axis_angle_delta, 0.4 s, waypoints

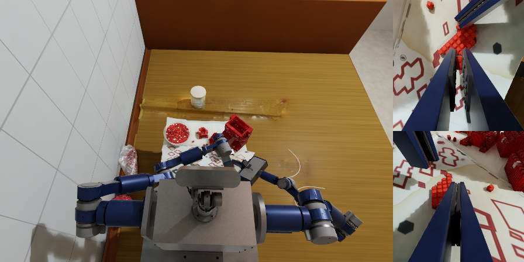R 386 -191 28, 56 66 -50, 76 -65 0, 0. L 383 -139 54, 7 -22 -97, -95 -31 0, 5. Camera -145 25 1247, 51 0 -86, 3 -100 1

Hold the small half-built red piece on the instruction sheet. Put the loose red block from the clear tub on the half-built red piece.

right position: 0.0 0.0 0.0; rotation: -0.77 -0.61 0.20 0.1
left position: -0.1 -0.5 -0.8; rotation: 0.65 0.35 -0.67 0.5; gripper: 0.0
